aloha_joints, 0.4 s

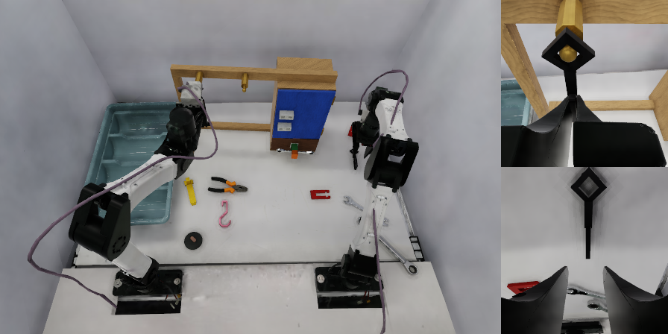R joints -15 140 130 -79 -1 -5, 430 -420 72, 3 1 -100, -17 -99 -1, 39. L joints -26 91 62 28 -21 0, 478 147 286, 100 -8 -2, -8 -100 1, 6. Camera -167 10 942, 53 -2 -85, -2 -100 1
[-0.452, 1.593, 1.084, 0.488, -0.366, -0.003, 0.06, -0.258, 2.448, 2.275, -1.377, -0.019, -0.090, 0.42]

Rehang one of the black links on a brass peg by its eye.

[-0.439, 1.622, 1.117, 0.482, -0.343, -0.003, 0.00, -0.258, 2.448, 2.275, -1.377, -0.019, -0.090, 0.43]
